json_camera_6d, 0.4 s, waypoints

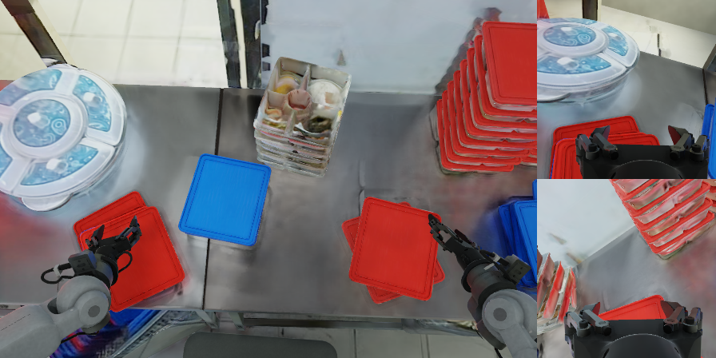R 411 105 1097, -9 -47 88, 83 45 32, 87. L -365 106 1144, -7 -47 88, 96 -27 -7, 84. Camera 1261, 0 -41 -91
{"right": {"position": [0.411, 0.105, 1.097], "rotation": [0.547, -0.759, -0.352, 0.833, 0.450, 0.323], "gripper": 0.087}, "left": {"position": [-0.365, 0.106, 1.144], "rotation": [-0.270, -0.837, -0.476, 0.960, -0.271, -0.066], "gripper": 0.084}}

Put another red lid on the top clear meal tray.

{"right": {"position": [0.411, 0.105, 1.097], "rotation": [0.547, -0.760, -0.352, 0.833, 0.450, 0.323], "gripper": 0.088}, "left": {"position": [-0.463, 0.171, 1.106], "rotation": [-0.396, -0.763, -0.510, 0.880, -0.473, 0.025], "gripper": 0.085}}
